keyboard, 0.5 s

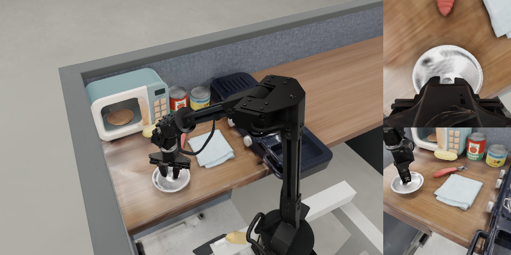R -53 581 429, 0 100 0, 99 0 -17, 16. Camera 621, 0 71 71, 100 0 0

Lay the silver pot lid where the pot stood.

> a14 r1 w8 e1 x16
